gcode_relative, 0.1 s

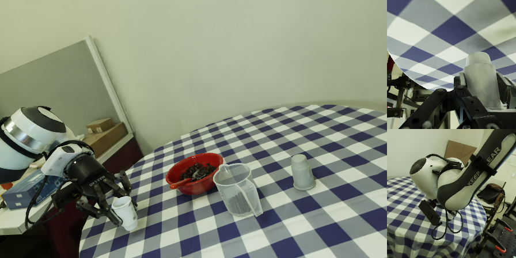R 415 90 59, -11 -69 -72, 99 -14 -1, 41. Camera 122 -389 362, 76 57 -30, 48 -82 -32

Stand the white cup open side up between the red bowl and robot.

G91 G1 X-2.5 Y-1.5 Z-4.1 A-0.2 B0.2 C0.0 S0.7
